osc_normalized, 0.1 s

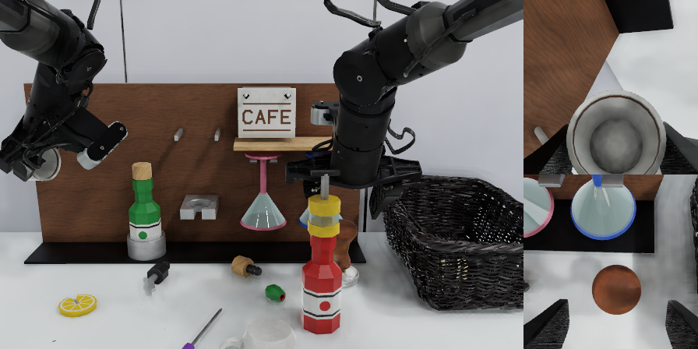R 482 -95 113, 50 0 -87, 0 -100 0, 69. L 554 333 163, 52 46 -72, -85 38 -37, 54. Camera -185 29 355, 96 -2 -28, -2 -100 0

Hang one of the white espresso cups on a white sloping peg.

[0.000, 0.000, 0.000, 0.000, 0.000, 0.000, -0.37, 0.034, -0.003, -0.007, 0.006, -0.004, 0.008, 0.15]
